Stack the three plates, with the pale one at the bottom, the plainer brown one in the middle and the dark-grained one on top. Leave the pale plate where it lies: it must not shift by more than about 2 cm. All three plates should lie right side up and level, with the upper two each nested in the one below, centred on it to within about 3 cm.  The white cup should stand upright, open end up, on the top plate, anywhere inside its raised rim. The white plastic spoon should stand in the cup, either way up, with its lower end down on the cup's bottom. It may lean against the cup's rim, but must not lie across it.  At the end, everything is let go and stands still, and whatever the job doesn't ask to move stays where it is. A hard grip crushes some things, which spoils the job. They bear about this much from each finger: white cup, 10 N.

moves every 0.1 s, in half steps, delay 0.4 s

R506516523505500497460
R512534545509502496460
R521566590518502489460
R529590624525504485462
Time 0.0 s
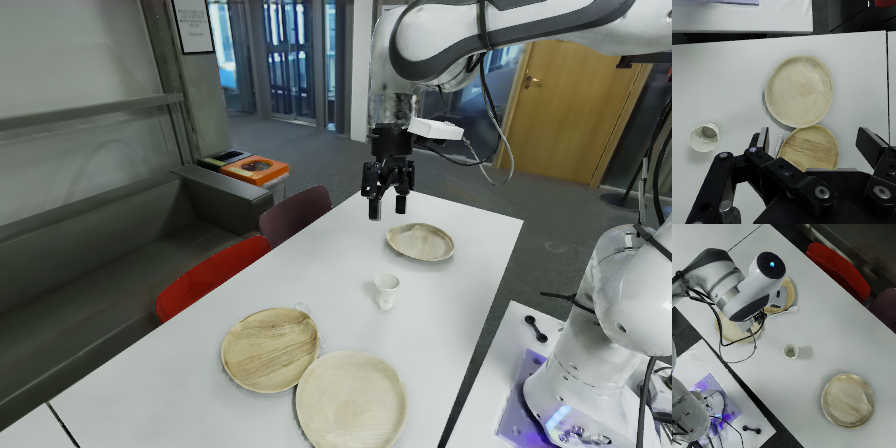C531 R526583385501595469434477428087e626505341

R533608645532504480472
R536616654535504478482
R535618655539504475492
R535616655542506471500
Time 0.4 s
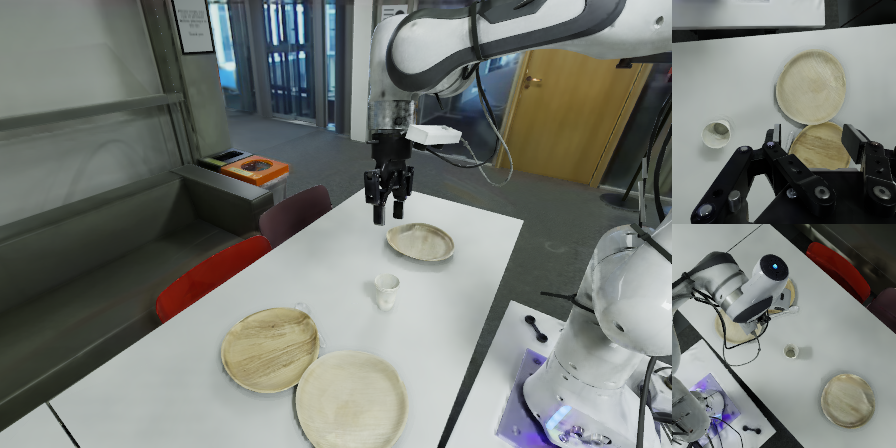C531 R528589394505597476432485428054e623505343

R533614655545508468500
R532612653545510466500
R527612654545510466500
R525612656545508466500
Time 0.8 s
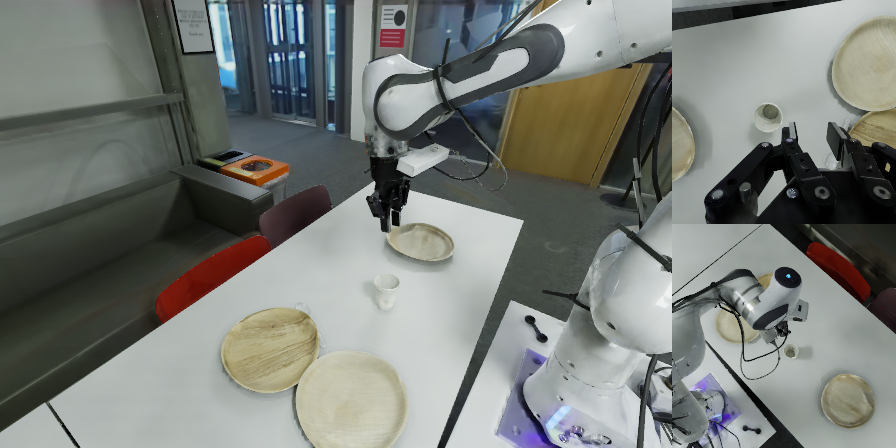C531 R534605415515599492431505428036e615504349

R520610661545508466500
R519610663543508466500
R519612667541510465500
R520614671541510467500
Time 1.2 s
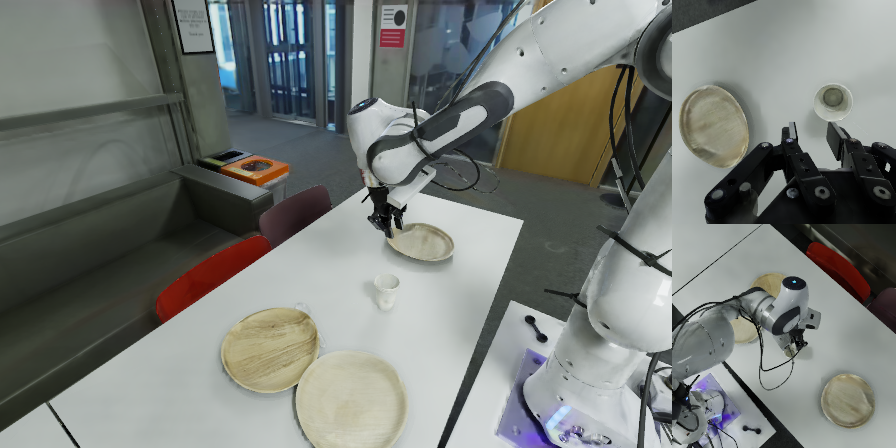C531 R542624441536592517432538437036e601508362

R520614671539508469500
R518614669537508468500
R515606643532506472500
R511598622527506475500
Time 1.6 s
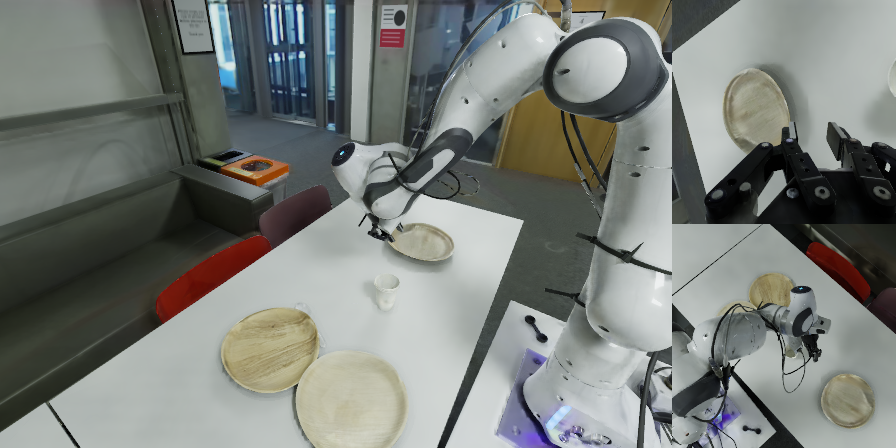C531 R548638460551580532439560448036e588515375

R508580585522504480500
R505564558520502483500
R499532536514502489500
R495506524512500492500
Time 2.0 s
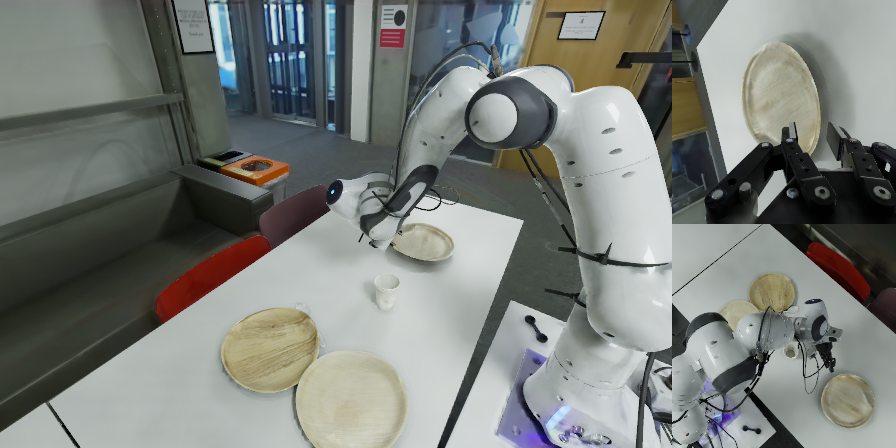C531 R553656481562567541447575460036e574531389

R495488517509500496500
R497480514507500495500
R500480512507502495500
R502482509507502495500
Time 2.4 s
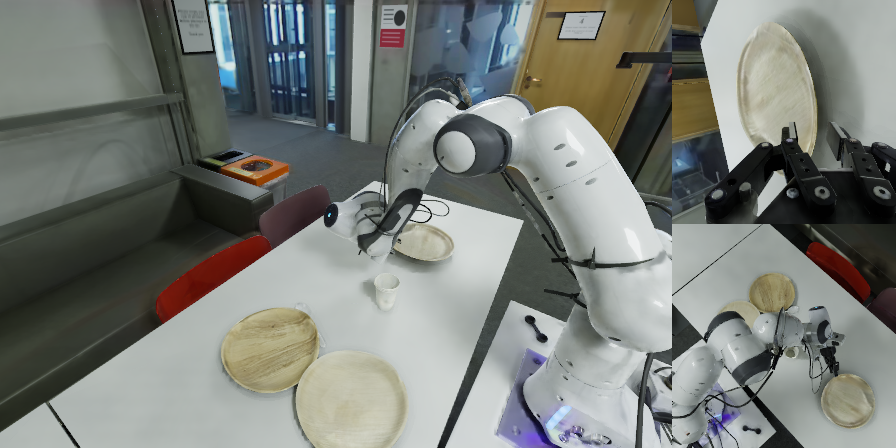C531 R555669489567560544451580465036e567543396

R501486506505500497500
R499494504
hold
hold
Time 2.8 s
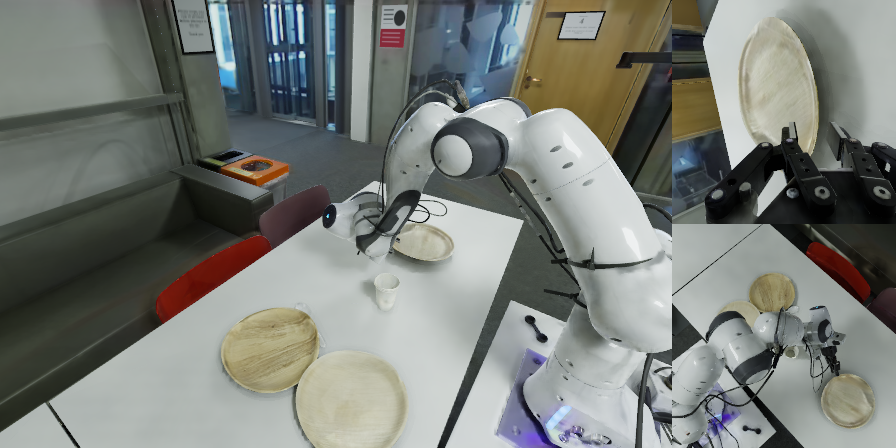C531 R554668490567559545452581466036e566544396

hold
hold
hold
hold
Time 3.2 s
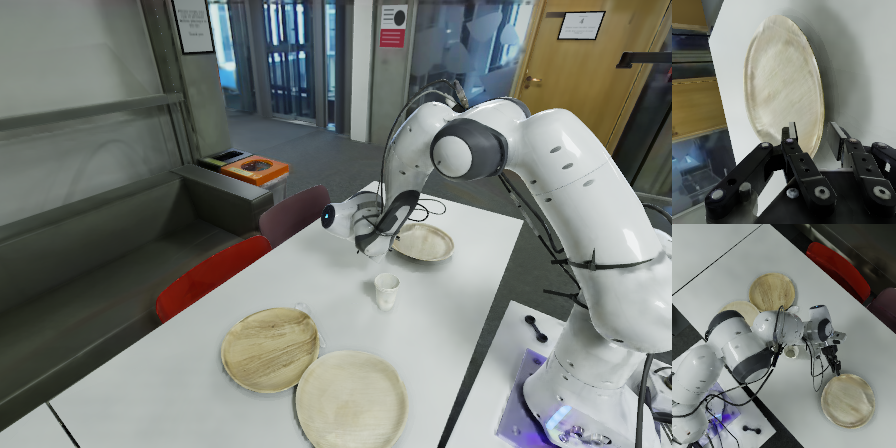C531 R554666490568557546453582468036e565545396

R495520505
R492538511
R497550514
R503556517
R509550518
R512540521
R512532523
R512526523499498506500
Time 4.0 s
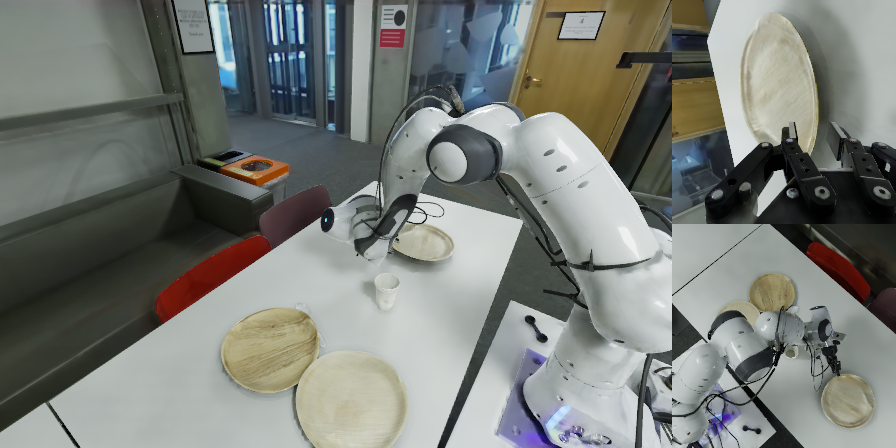C531 R555671491569556546454583468036e564548397

R510522520499498506500
R509522516499498506500
R504518513497498507500
R498516508497498507500
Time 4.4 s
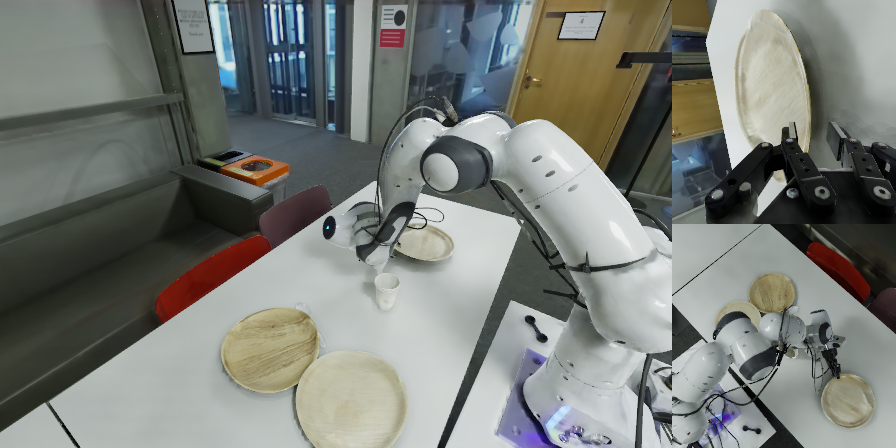C531 R557675493570555546455584469036e563552398

R497512507497498507500
R497510506497498507500
R497510506497498506464
R497512506497498506464
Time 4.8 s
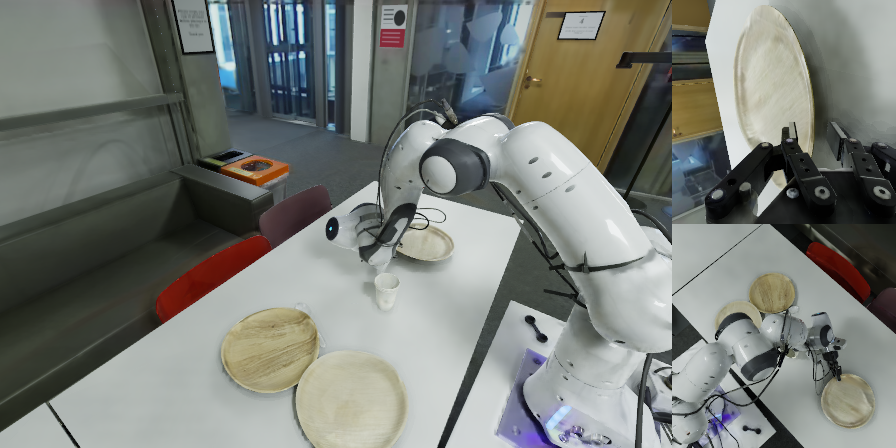C531 R559677495570555546455584469036e563553399

R497510504497500506468
R500508502497500504478
R498504500498500502487
R496502497
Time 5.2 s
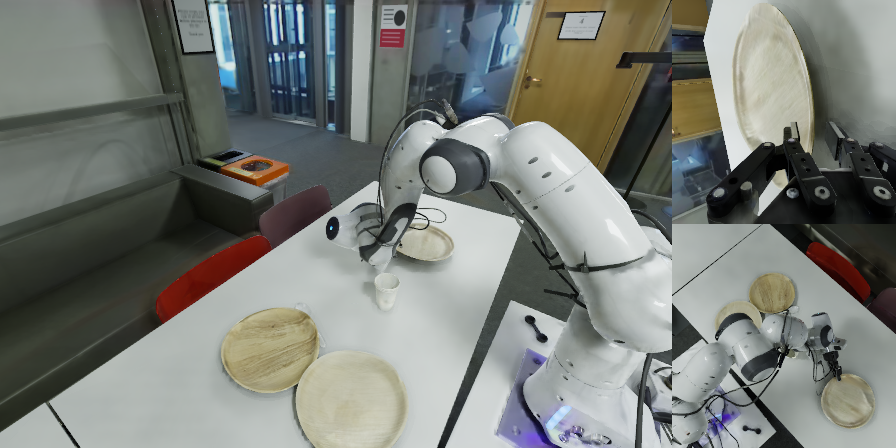C531 R559677495569556546454583469023e563553400

R497504495
R497504495
R497504495
R497504495
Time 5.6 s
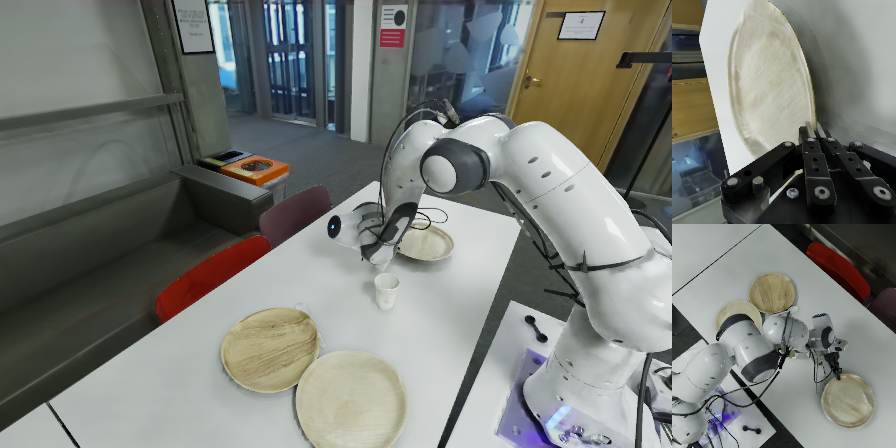C531 R559678496568557546453582469003e564553400

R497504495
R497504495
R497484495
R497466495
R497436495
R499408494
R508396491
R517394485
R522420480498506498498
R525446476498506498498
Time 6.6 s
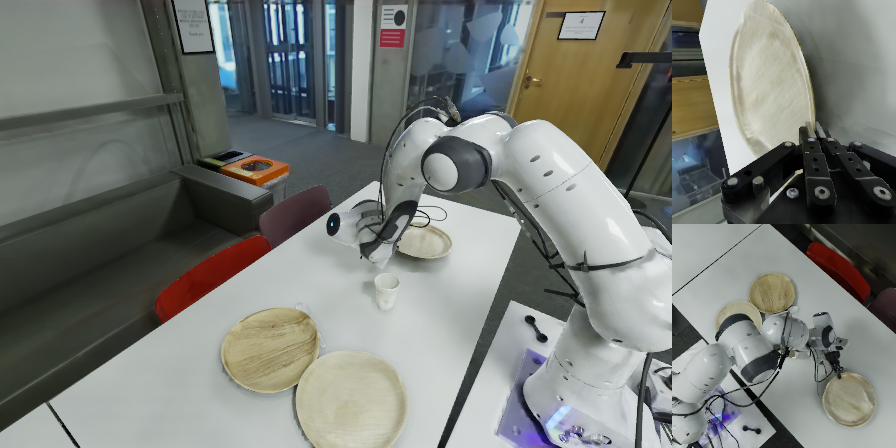C531 R556674497567558547453582467002e565550399

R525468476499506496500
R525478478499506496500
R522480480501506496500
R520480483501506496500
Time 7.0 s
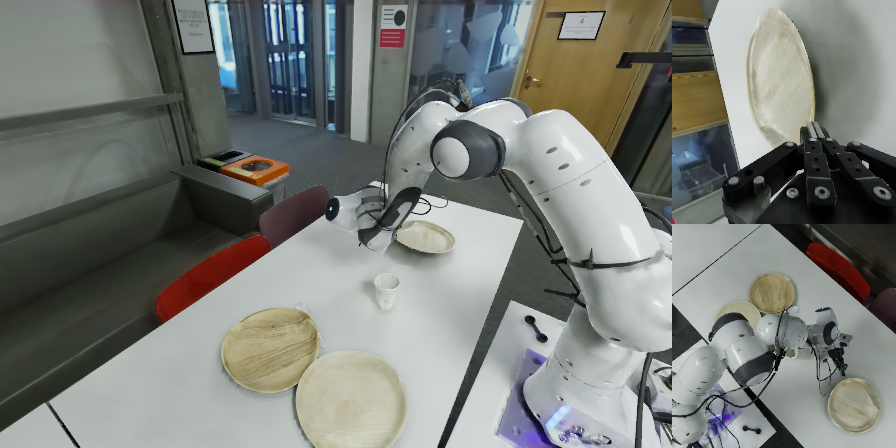C531 R555663498566558548452581467000e567544397

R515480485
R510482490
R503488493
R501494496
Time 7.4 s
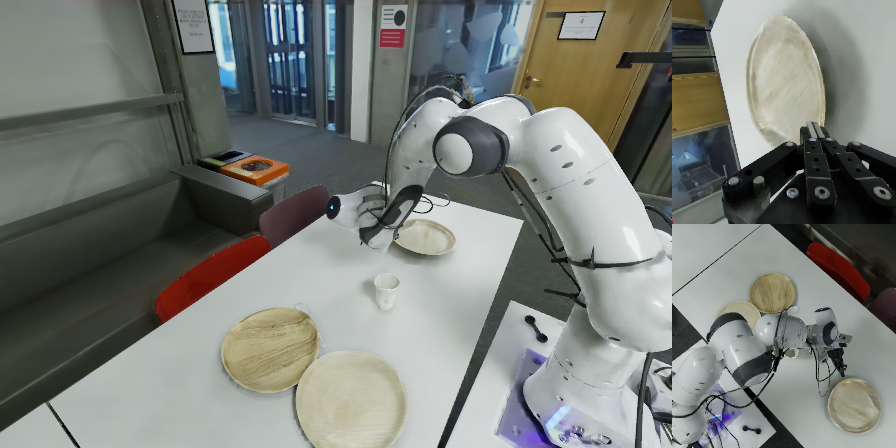C531 R557663497567558547453582467000e568543397

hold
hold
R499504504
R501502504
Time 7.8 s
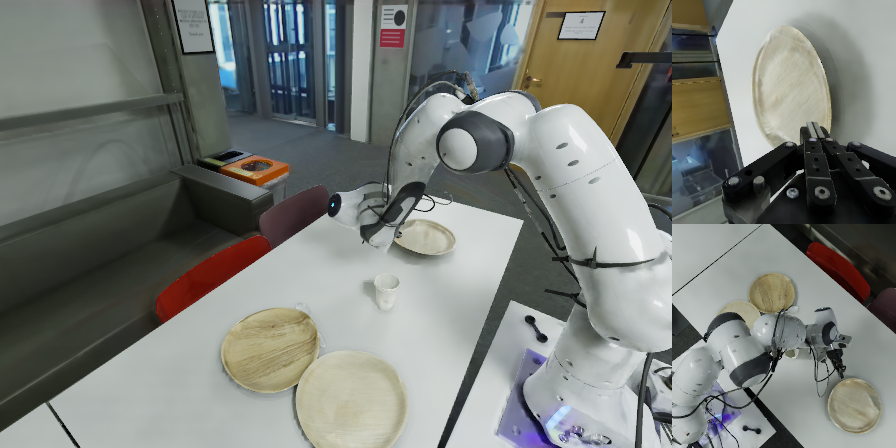C531 R558660495568558545452582468000e568541396

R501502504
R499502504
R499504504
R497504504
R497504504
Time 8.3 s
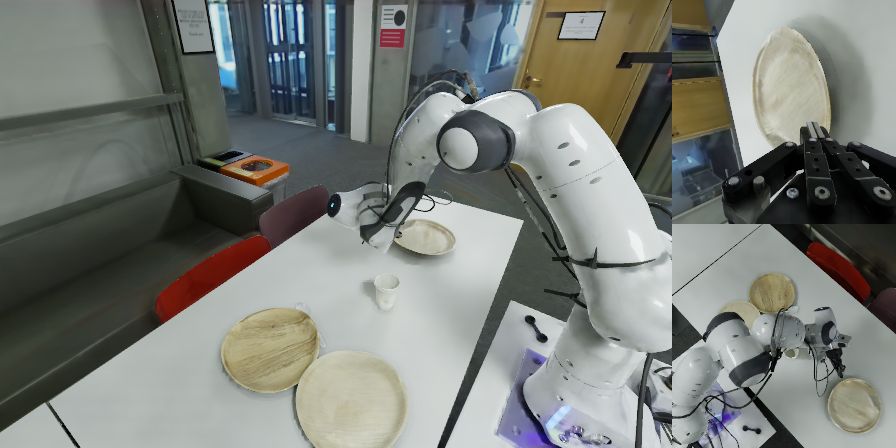C531 R558660495568557546453582467000e568541395

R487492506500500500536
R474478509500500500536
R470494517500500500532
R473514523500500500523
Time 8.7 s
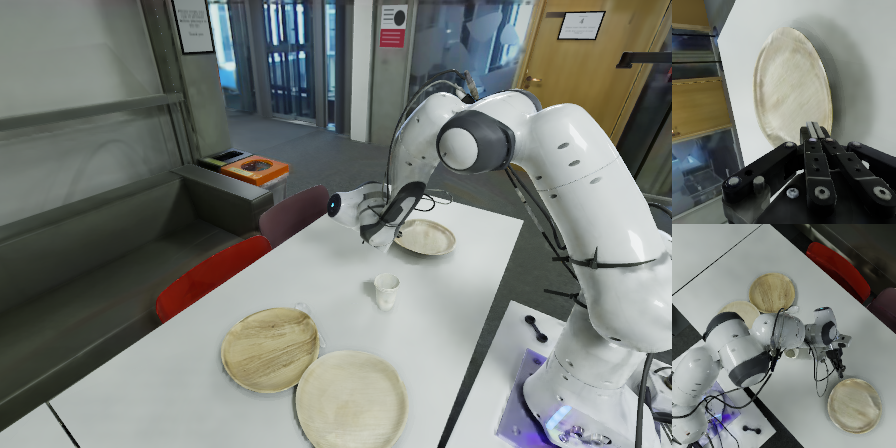C531 R559660495568557546453582468000e568541395

R487536524498498498514
R499550524
R502542521
R498528520
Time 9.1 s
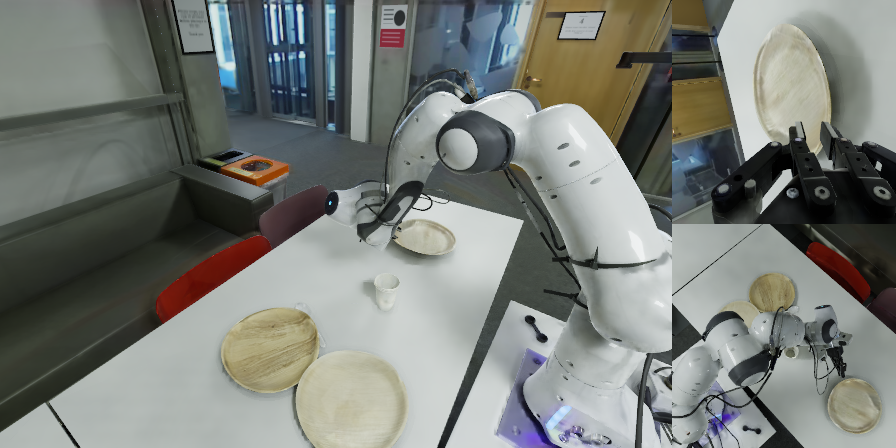C531 R556659496568558546452582469027e567541395

R494514519
R491506517
R493502517
R493504515
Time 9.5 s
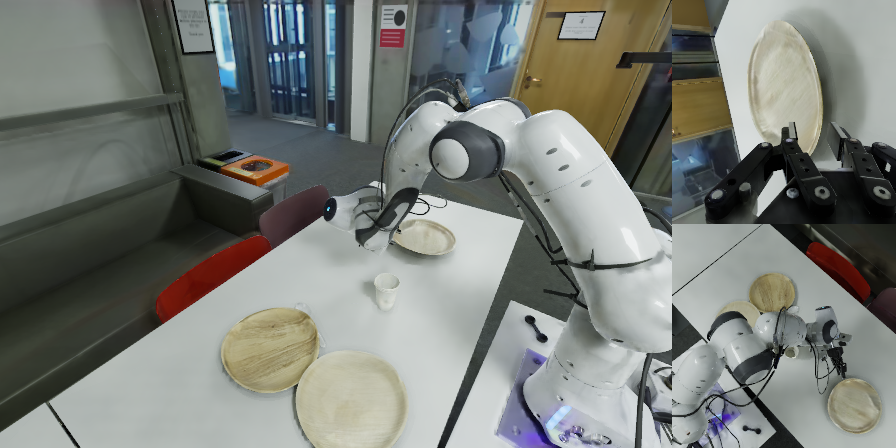C531 R556664496569556545453583468036e565545397

R496504511
R498506510
R499506506
R497504504
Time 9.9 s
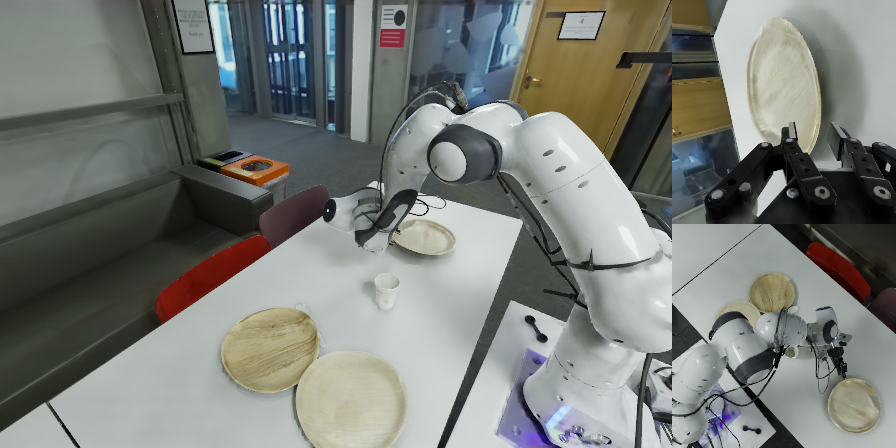C531 R556664498569556546453583469036e565546397

hold
hold
hold
hold
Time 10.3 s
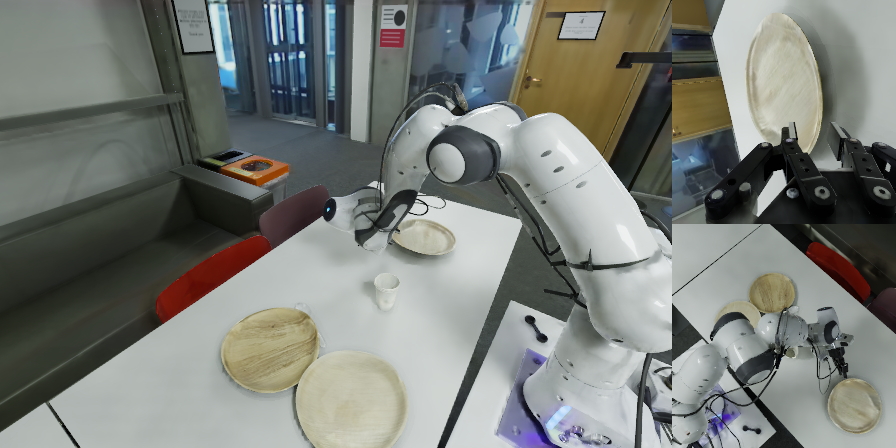C531 R556665499568557546453582469036e565547398

hold
hold
hold
R511518504
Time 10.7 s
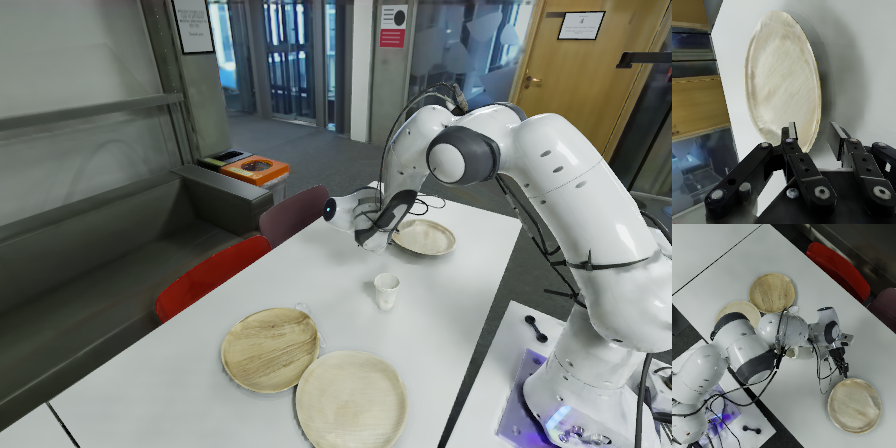C531 R555665499568557546453582468036e565547398

R520538510
R526550515
R525554517
R522546521
R520534522
R518524522
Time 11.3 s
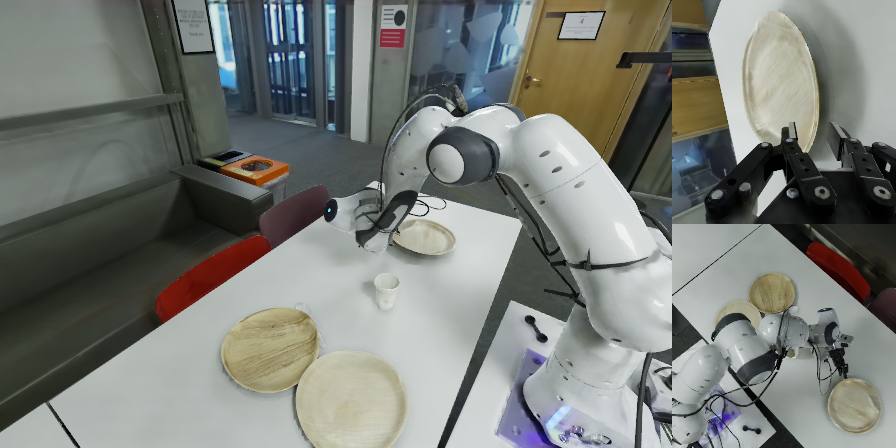C531 R557669499568558545453582467036e565549399

R518516524506502501500
R516512521506502501500
R515510519506500501500
R510508514506500499500
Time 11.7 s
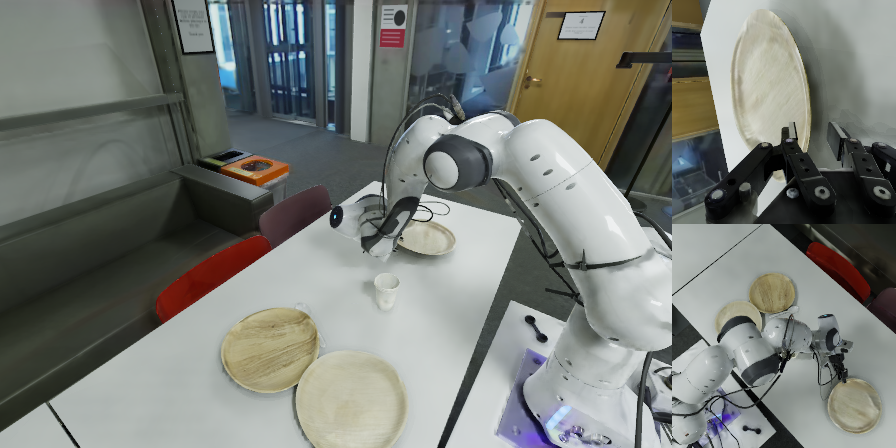C531 R560674501568558544453581465036e566552402

R504504511506500499500
R500502508506500499500
R500500508506500499500
R501500506506500499464
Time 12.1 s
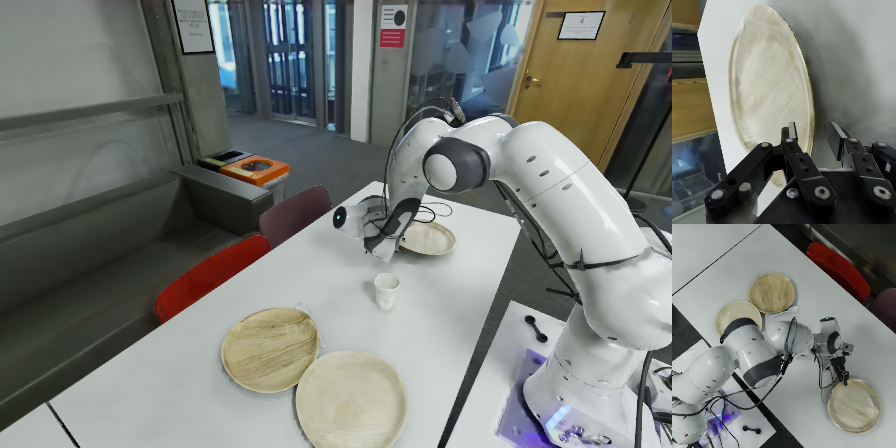C531 R563676503568559544452581465036e566553403

R503500507506500499464
R501500504506500499468
R501500504506500499478
R498500502504500499487
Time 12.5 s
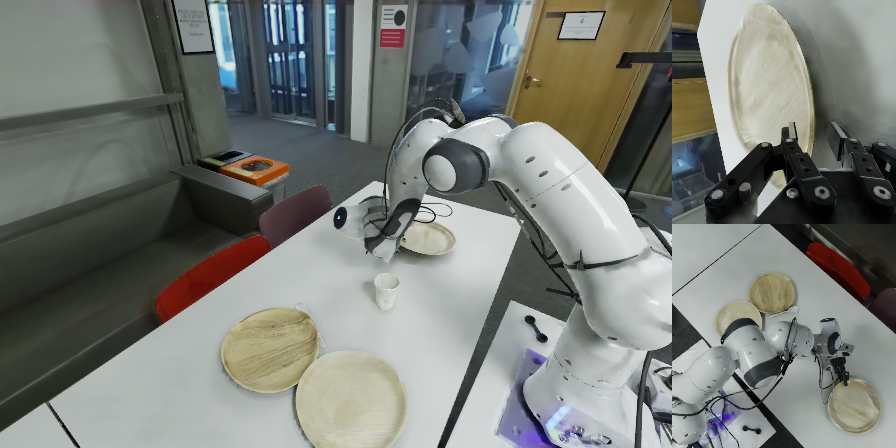C531 R563677503568559544452581465035e566554403

hold
hold
hold
hold
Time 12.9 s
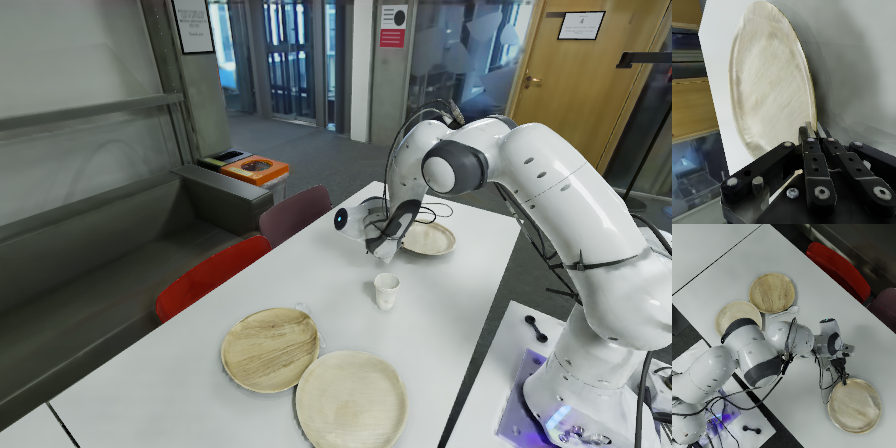C531 R563677504568558545452582467003e566554403

hold
hold
hold
hold
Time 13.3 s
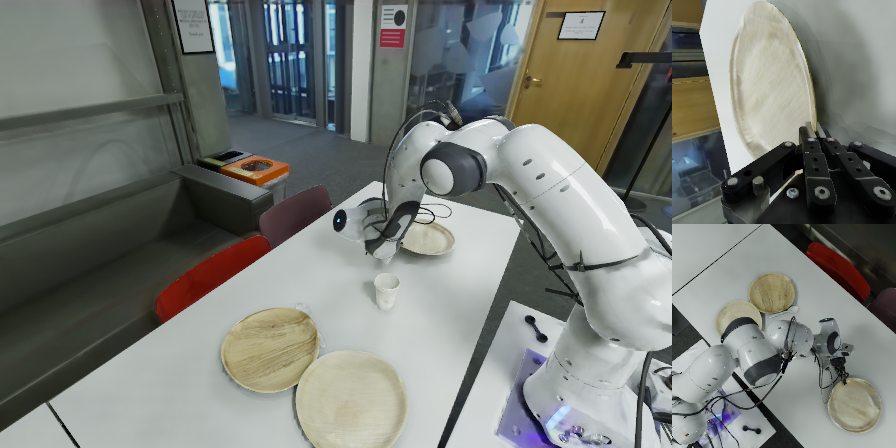C531 R563677504568557546453582468002e565554403

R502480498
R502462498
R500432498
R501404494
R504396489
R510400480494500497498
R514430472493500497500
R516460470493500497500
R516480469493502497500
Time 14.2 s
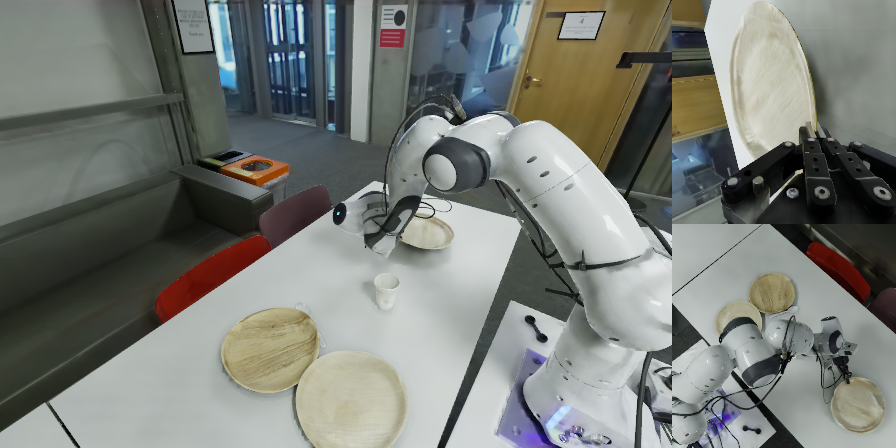C531 R562670507567557547452582470001e566552402

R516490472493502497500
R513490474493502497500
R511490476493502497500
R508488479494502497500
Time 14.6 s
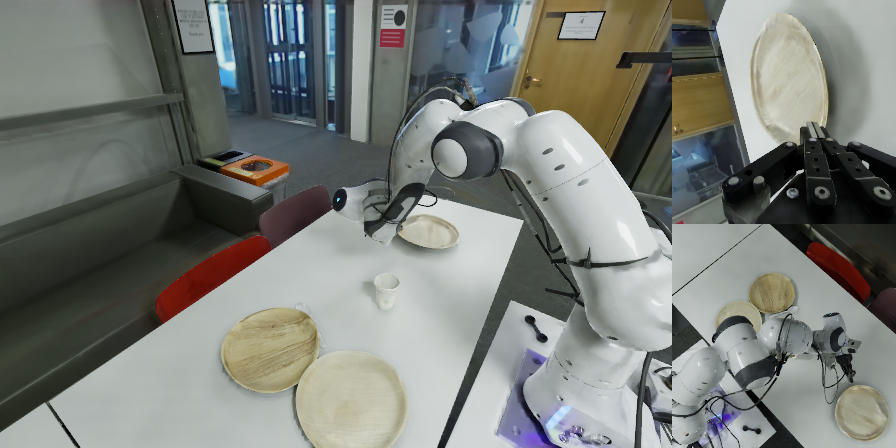C531 R561661507567557548451582470001e568545400

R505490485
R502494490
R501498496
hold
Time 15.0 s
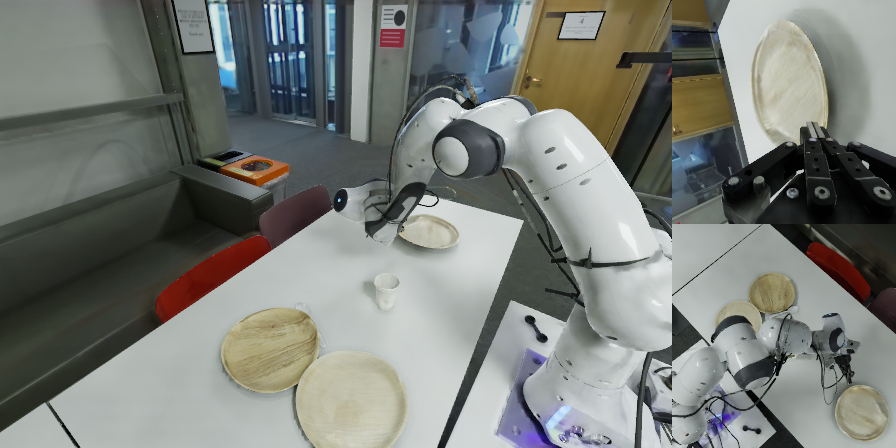C531 R563660505568557547452582469001e569544399

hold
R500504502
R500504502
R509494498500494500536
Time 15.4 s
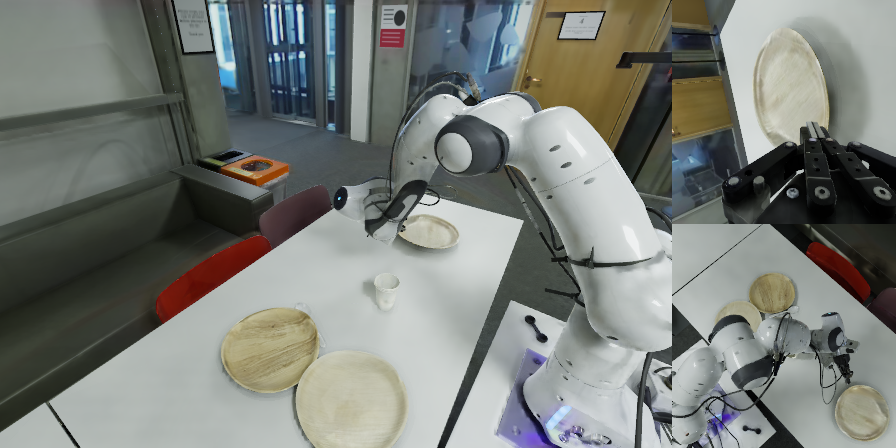C531 R563659504568557546453582468001e569543398

R518482491500486500536
R539482479500468500532
R555484470502452502523
R563490457501446504514
R564494445498444508500
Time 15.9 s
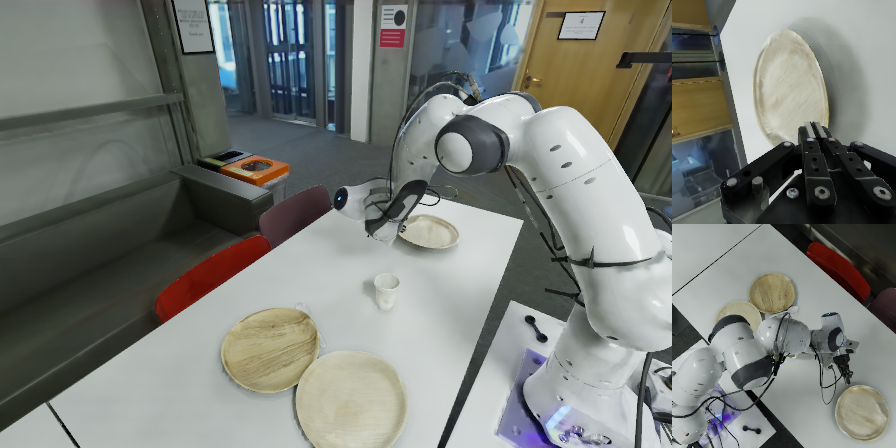C531 R564659503568557546454582467013e570541397

R554496441498448508500
R546494442498450510500
R539494446498454508500
R536496450497456507500
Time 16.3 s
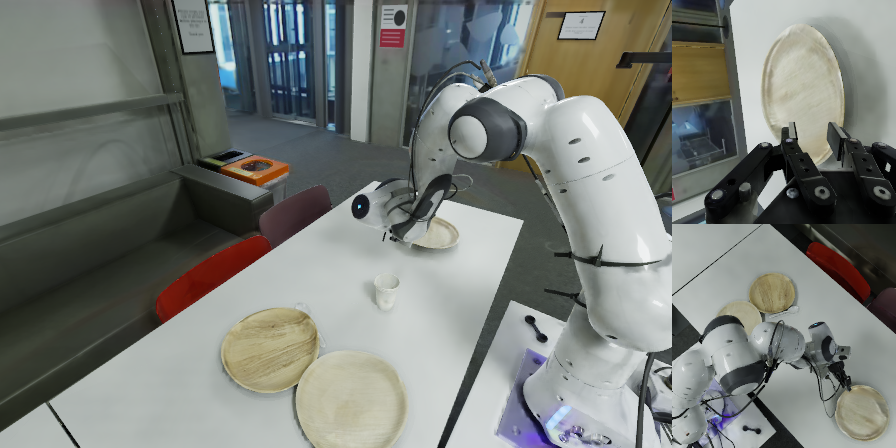C531 R573657501556555562466584457036e575533393

R530506461497458507500
R526516470497462507500
R517530485497466507500
R511540498497470507500
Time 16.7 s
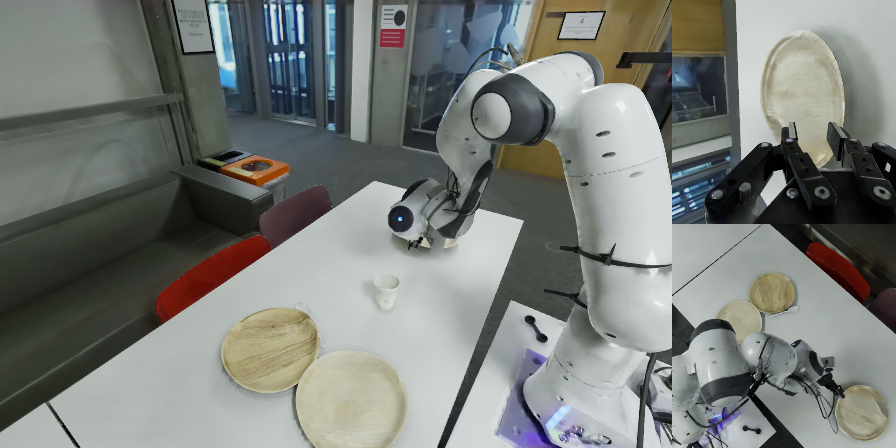C531 R581656495538555574478583450036e582525390

R503544507497478507500
R498550512495484505500
R494544509495490505500
R490536510495494505500
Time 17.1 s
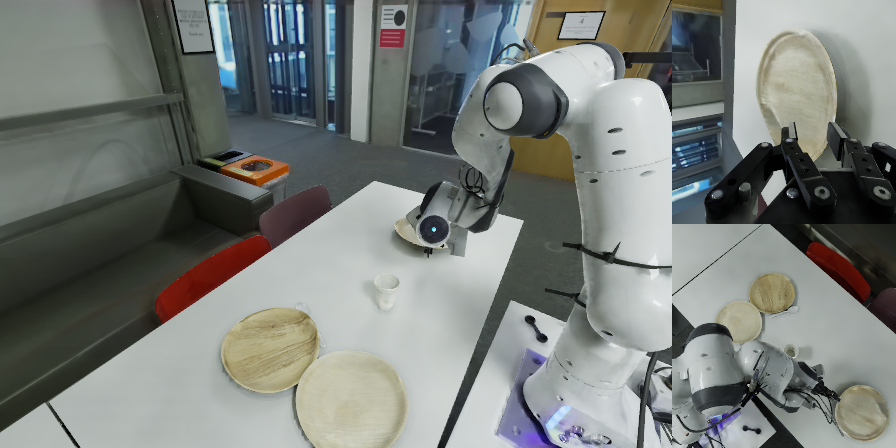C531 R584658492525555580486583446036e585523389

R489526512497496506500
R491520513497498506500
R494516511497498506500
R496516511
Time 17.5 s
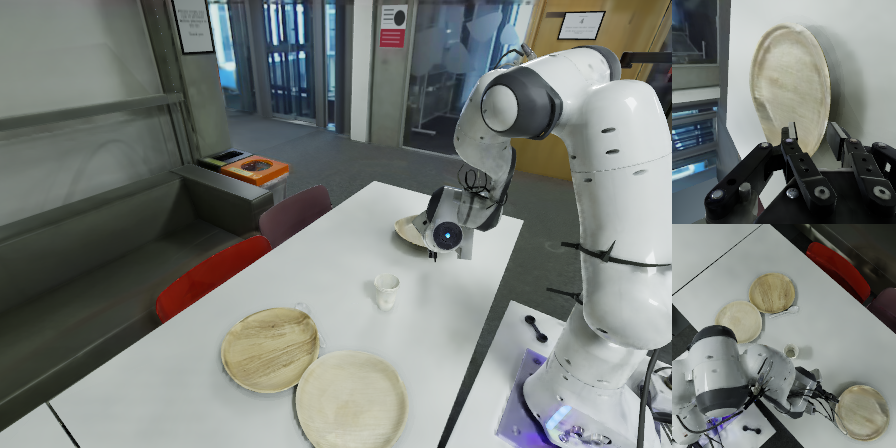C531 R585662492518556581490583445036e585524391

R497516507
R497514506
R498508502
R498504502
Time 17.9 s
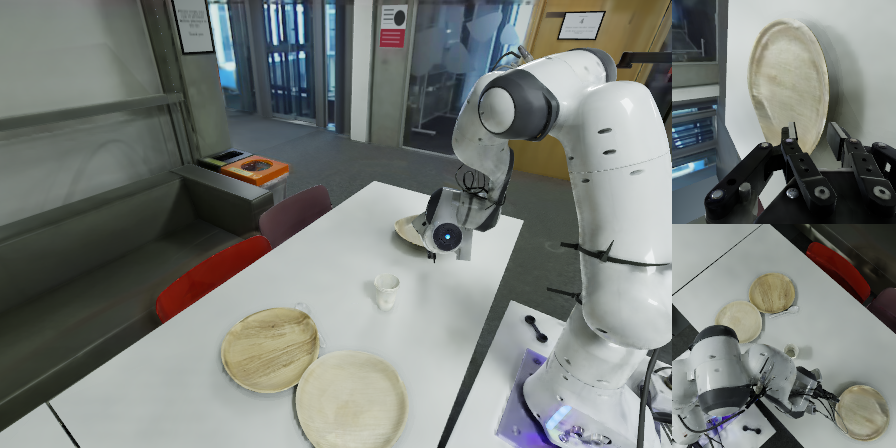C531 R585663493517556581490583445036e585525392

hold
hold
R500496498
R500496498
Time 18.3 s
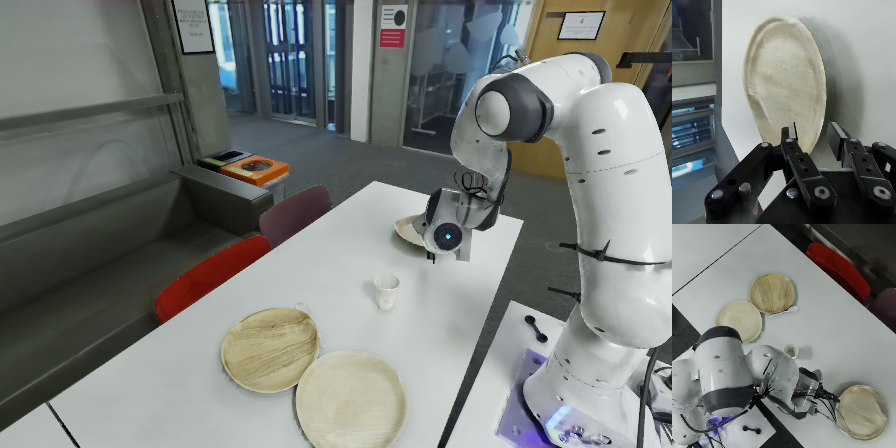C531 R584665494516558580489582444036e585526394

R500496498
R500496498
R500496498
R500496498
R500496498
R500496498
R500496498
R500496498
R500496498
R500496498
hold
hold
R503500496
R503500496
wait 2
